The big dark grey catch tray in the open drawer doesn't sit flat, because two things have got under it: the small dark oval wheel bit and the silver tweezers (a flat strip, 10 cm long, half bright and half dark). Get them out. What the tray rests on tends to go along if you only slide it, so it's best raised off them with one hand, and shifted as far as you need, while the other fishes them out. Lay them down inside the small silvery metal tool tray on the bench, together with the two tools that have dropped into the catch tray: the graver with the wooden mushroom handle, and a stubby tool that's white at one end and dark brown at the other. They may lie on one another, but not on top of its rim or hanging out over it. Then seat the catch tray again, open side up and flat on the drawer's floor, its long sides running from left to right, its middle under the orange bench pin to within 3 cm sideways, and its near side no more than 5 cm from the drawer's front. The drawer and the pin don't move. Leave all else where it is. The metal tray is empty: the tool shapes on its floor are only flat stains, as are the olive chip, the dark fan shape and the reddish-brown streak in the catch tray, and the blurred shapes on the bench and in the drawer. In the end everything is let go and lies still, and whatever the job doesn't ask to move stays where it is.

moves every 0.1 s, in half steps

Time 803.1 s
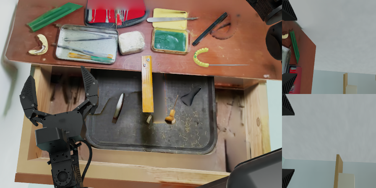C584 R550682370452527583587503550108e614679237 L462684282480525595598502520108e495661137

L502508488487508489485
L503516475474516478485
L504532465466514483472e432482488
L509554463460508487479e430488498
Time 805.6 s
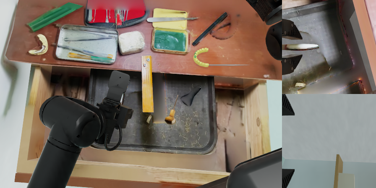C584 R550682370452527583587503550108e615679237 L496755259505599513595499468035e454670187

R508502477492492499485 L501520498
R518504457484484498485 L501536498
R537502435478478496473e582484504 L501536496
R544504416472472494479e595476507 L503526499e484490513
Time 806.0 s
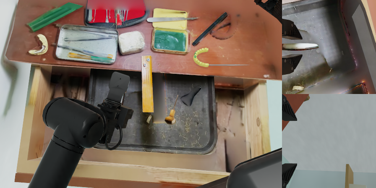C584 R553684358440538570579511561087e624677237 L496760259505599513595499468035e453670188

R554506405469470493472 L500516500500500500494e483488513
R553504402468472495480 L496512501501500503494
R553504402467474497472 L500506500499500502467
R550508399467474497480 L501504498500500500469
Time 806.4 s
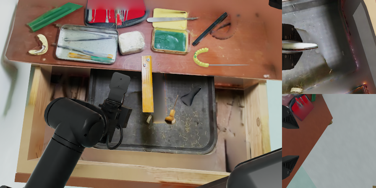C584 R561686336428555543564527572057e637672238 L496762259505599513595500468020e452669190

R545510399467476497483 L500502500500500500479e486490508
R541512398468478495491 L498502499499500502483e485488512
R531510420474484495500e548472503 L497482497499500502483
R524508441482490496500e544472501 L496460494500500500483
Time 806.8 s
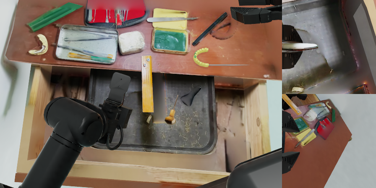C584 R567688316425563519553541574044e646667239 L496760258504599513595500468018e448666190

R525516439479490494500 L488440493507520494490
R523520425474488495500 L473434492510538491490
R523524415473486492500 L463426497513546494490
R519532402470486489500 L467420498513550494490
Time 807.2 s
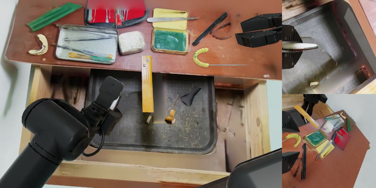C584 R570691299426567500548552571044e656660240 L490747257514598517583498444018e436653189

R510538402471488485500e549452505 L467416503512550496490
R501542403473490482500e542454509 L467414509511550498490
R488552404478494479500 L474414525511550500490
R479560407481496476500 L478414537510548502490
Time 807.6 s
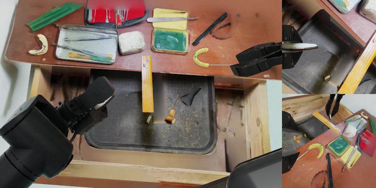C584 R569700281436575486552556564044e663652242 L483729261521596517557503418018e426636190

R469568410487500472500e530450534 L486420555507546505490
R463576416494504470500e512472536 L488428568504544506490
R467586416498512470500 L496436588502546507490
R464588423505520470500 L489446600498548512490
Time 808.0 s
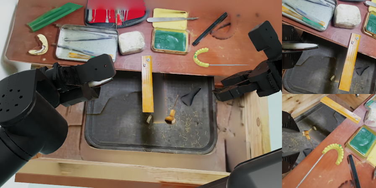C584 R564717268454588491570542557044e664649243 L481715276521597511524506403018e425632200

R474584425507528475500 L491460605493548512490
R483578424509534482500 L489470607491544514490
R507572422505536487500 L490496575492532510490
R518562417501536492500 L490518545493520506490e525510549
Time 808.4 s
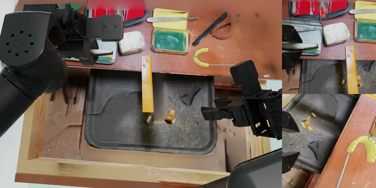C584 R563733257467594509587527540044e659656222 L480710294514599501496502400018e431632220

R539560423503542492500 L491536512495508502490e517518519
R547558413501544496500 L499540502
R551554414500540500500 L499526496
R549550424499538502500 L502512494
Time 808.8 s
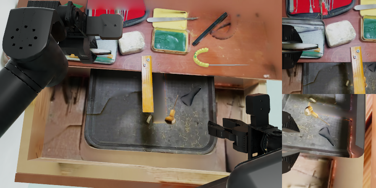C584 R571744246472593523596525513044e659648200 L479716295514599500494500400018e433635222

R527550456496522501500 L501504496
R501550481494506498500 L501504496
R492528510 L501504496
R494508504
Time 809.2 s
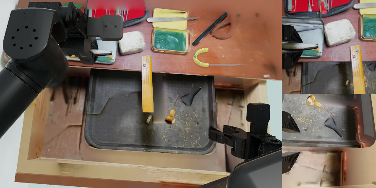C584 R573751242474594523597525507044e656647195 L479717294514599499494500400018e433635222

hold
hold
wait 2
R498510499 L500498500500500500514
R498518499
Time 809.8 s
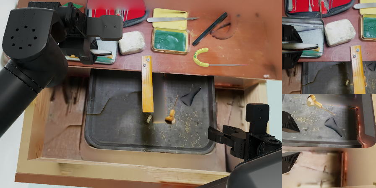C584 R573752242474594523597525507044e655648195 L479716294514599499494500400022e433635222

R497526503 L500498500500500500505
R493530506 L500498500
R493528508 L500472500
R493526508 L500446500
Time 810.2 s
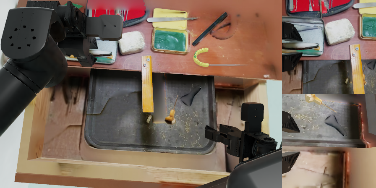C584 R572758243474594523597525507044e653651195 L479713294514599498494499400025e432634222

R495518507500500500492 L525444496506520500500
R496512505500500500492 L550454486510542502500
R497506503500500500474 L576468466508552501510
R499504502500500500477 L590476458508552501510
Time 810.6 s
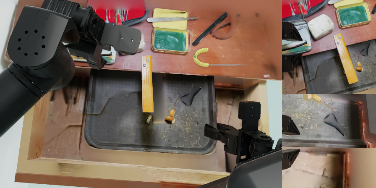C584 R571760244474594523597525507027e651653196 L490705290513599500466505406029e432631223

R500502500500500500468 L603486450504552501518
R500502500500500500478 L605494447501552503514
R500500500500500500481 L605506445501552503520
R503500499500500500481 L606514443501552503514e543526546
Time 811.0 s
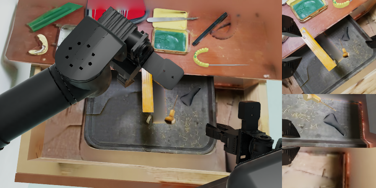C584 R571760244474594523596525507020e651653196 L511704279511599498434505425049e437633231

R503500499500500500481 L603526440501552504509e552530551
R500500500 L602534435499552504500
R502502501 L594544434498552506500
R503502499 L587552438500552506500
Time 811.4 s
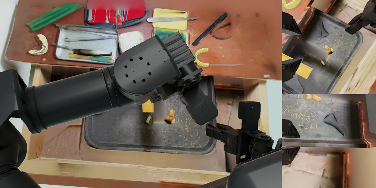C584 R571760244474594523596526507020e651653196 L531711267506600495411503455055e449638241

R503500499 L574562438502550507500
L565568439502550507500
L547576441504550508500e563518532
L534582447506550507500e558520521
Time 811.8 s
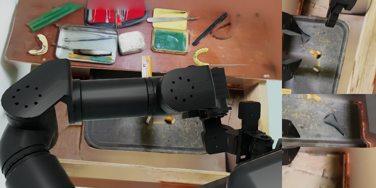C584 R571760244474594523596526507020e651653196 L544725256500600498400500490055e462643248

L505590453507550505500
L486596457508550501500
L460588469509544499500
L446578478508538496500e470516472
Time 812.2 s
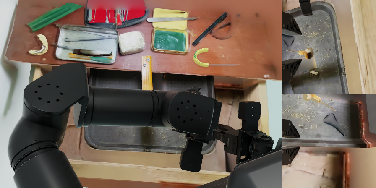C584 R571760244474594523596526507020e651653196 L540743250502600506403500525055e466646248

L460566494504518499500e482524472
L488558493
L503532497
L499510496
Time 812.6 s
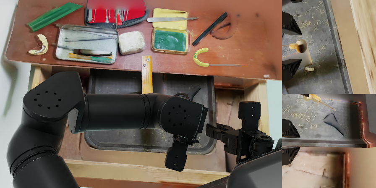C584 R571760244474594523596526507020e651653196 L536752249502600507404500529055e464649245

hold
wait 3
L504518501500506500500
L504536506500510500500
L501536504
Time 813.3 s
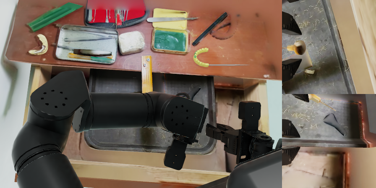C584 R571760244474594523596526507020e651653196 L537756250502600507405500533055e466650246

L497526503
L498518499500500500495e500520483
L498512499500500500495e497522480
L503506499498498499460
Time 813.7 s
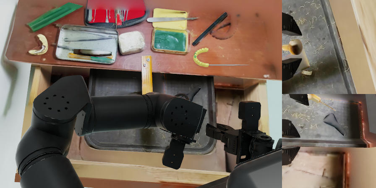C584 R571760244474594523596526507020e651653196 L537760249502600507406500534052e467653244

L502502505500498500460
L501500504500498500460
L501500503500500500466
L500478500500500500466
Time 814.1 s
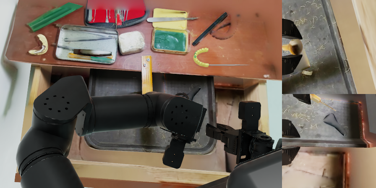C584 R571760244474594523596526507020e651653196 L537759249502600506406499533035e467654243

L498458499500500500466e479500488
L508426503491488501490e481496493
L518408502482474504490
L524390515480466503490
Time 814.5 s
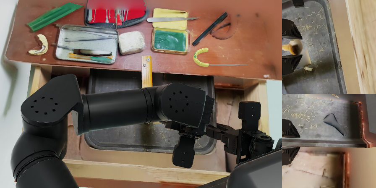C584 R571760244474594523596526507020e651653196 L538744248498600496402499521035e465652243

L521384523480460503490
L512380530480456501490
L502382530482456502490
R498488499499500496490 L480386537489454500490
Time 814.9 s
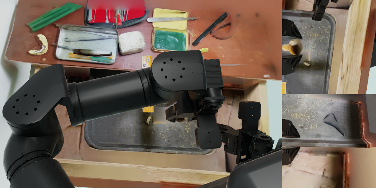C584 R571760244474594523597525507020e651653196 L539720252499598480401497490035e461647245

R497476501500500494490 L469388538494454498490
R492468504501502492490 L447400545500452500490e431434490
R489464502499502491490 L437412551504452501490e428424487
R483468517500504494490 L417430565511452506490
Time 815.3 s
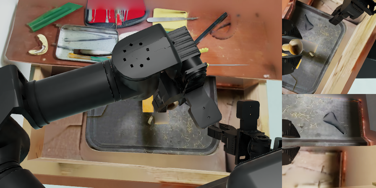C584 R572754244482596522598517506020e650654195 L527702261506598480410496456035e448636241

R479476533501506498490 L413446568512452507490
R475486561502506501490 L413464570512452509490
R475492585 L412478577514452509490e459450472
R478494601 L415494582515452512490e470454483
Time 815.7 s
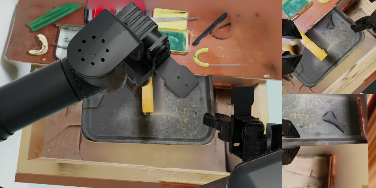C584 R568752252483596522599516504019e646659198 L512696274506599489428497430035e438629235

R479496603 L413506587514452514490
R481502593503500503490 L422522586510452512490
R484508584 L425530588510450512490
R490520562504500508490 L437542586509452512490
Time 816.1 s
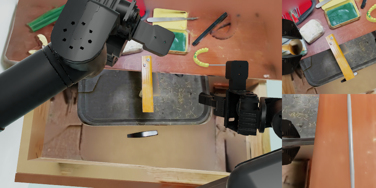C584 R564754270481596522598519505019e642667209 L494700294498600500461499408035e437626235

R492528550505500510490 L447552581505452510490
R500530528501500509490 L467554550502466507490
R503526520502502507490 L484552522501480504490
R504514512 L494548504499492502490
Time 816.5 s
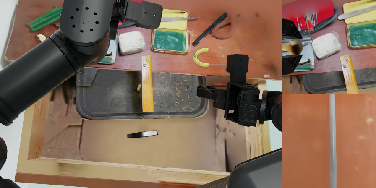C584 R564759274475594523597525506018e642668212 L488710304493600501482500402035e442630239

R501504509 L498544499
R502500507 L498526499
R502500507 L501510498
R500500506
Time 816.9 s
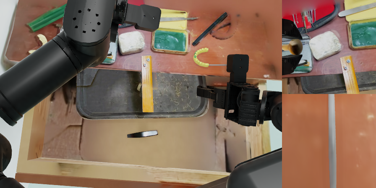C584 R564760274475594523597525505019e642668212 L488714304493600501482499402035e443632239

R500500506
R501500504
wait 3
R499490502 L500500500500500500514
R497482501499500496490
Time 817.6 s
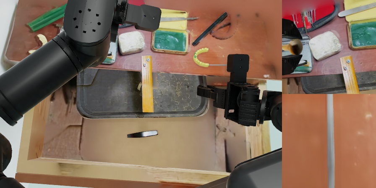C584 R564759274476594523597523505019e642668212 L488714304493600501482500402039e443632239

R494474500500500494490 L500498500500500500505
R487470500500500494490 L500496500
R472476500 L499472502
R458486499501498498490 L499448502
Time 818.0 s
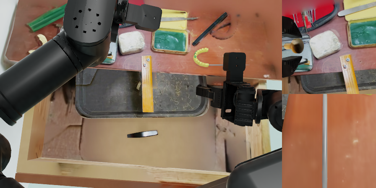C584 R562755274481595523598518505019e638669212 L488712303493600500482499402042e442632238

R445492499 L494458464508496503500
R440494501 L491482420513494505500
R444500501500500506490e477516523 L503514388510494502495
R449506500500500506490e486512527 L511532383510494497495
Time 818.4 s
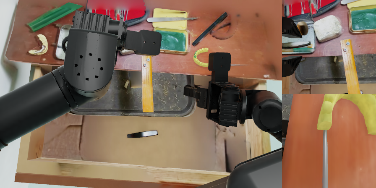C584 R553755274481595523598519504017e633673215 L486709289490599509488508401040e435631228

R463516501500498506490 L517546385510492495492
R471522502501498509490 L520554386508492495494
R485514501502500507490 L528562389505492493491
R493502502 L531566392505490491493
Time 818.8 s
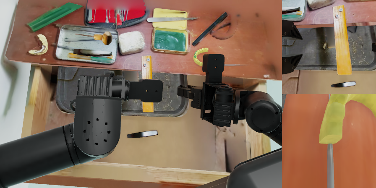C584 R549759274477594523597522505017e632673217 L490720269493598517495517402031e432639215

R496498501e513498517 L538570397503488491500
R496498501e514498520 L543572399500488489500
R496496501 L551574408498488489500
R493496502 L554574411493488489500
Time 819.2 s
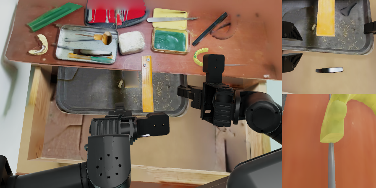C584 R549759274477594524597523505017e633673218 L499735250498598519505519402028e435650204

R496496501 L565574421487488489500e544570448
R496498501 L570574432481488487500e551568453
R496498501 L561574450477492487500
R496498501e511498517 L548570473476496491500
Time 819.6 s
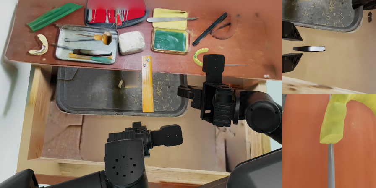C584 R549759274477594524597523505017e633673219 L512750238506600505512504401028e444662197

R496498501e510498519 L524562498486496497500
R496498501 L505554504
R496498501 L497530501
R496498501 L498510499
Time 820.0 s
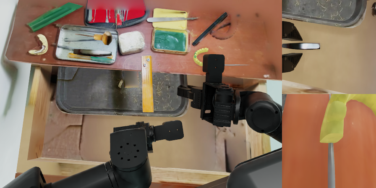C584 R549759274477594524597523505017e634673220 L514758237507600501513500401028e448666197

R496498501
R496498501
R496498501
R496498501
R496498501
R496498501
R496498501
R492498499 L500512500
R488498498 L500524500
R482500496 L501528498
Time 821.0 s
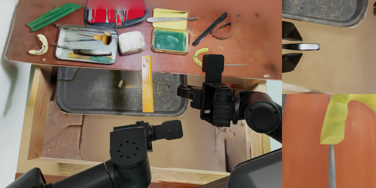C584 R549759274477594524597522505017e634673220 L514761238507600501513500401028e449666197

R477502494499498504490 L500524500
R477504494499498508490 L502516501500500500494
R474506495499498508490 L502510501500500500494
R475502493499500508490 L502506501500500500473
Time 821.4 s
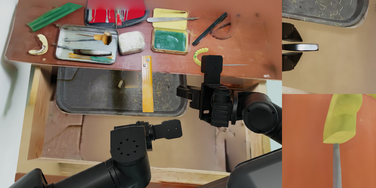C584 R549761274478595524598521505018e633674220 L515764238507600501513500401021e450667196

R475500493499500508490 L501504498500500500476
R500500500500500500490 L500500500
hold
R499498497
L501500498500500500514
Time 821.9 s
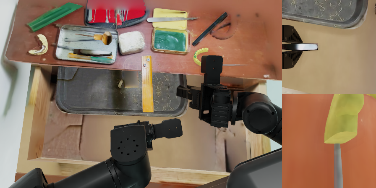C584 R549761274478594524598521505018e633674220 L515764239507600502513501401018e450668196

hold
L500500500500500500496
L500500500500500500492
L500500500500500500492
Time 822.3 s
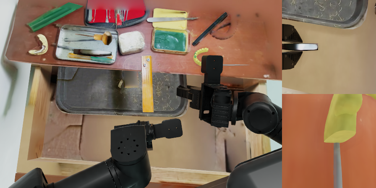C584 R549761274478594524597522505018e633673220 L515764239507600502513501401019e450668196

hold
hold
hold
L500500500500500500504
hold
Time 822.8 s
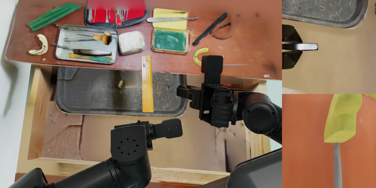C584 R549761274478594524597522505018e634673221 L515764239507600501513500401019e450668196

hold
hold
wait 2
L498502499
L498504499
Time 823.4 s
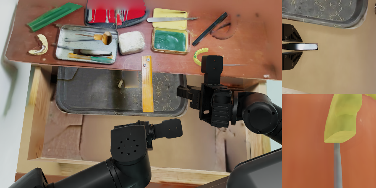C584 R549761274478594524597522505018e634673221 L515764239507600502513501401021e450668196

L500506500500500500479
L501506498500500500479
L497506497499500502483
L497502497499500502483
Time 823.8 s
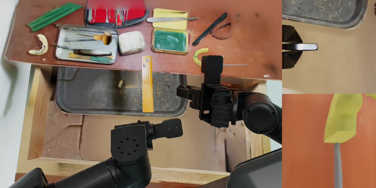C584 R549761274478594524597522505018e634673221 L515764239507600502513501401018e450667197

L495482496497500501483
L495462496
L481436517506504496490
Re507498511 L464422527511506493490
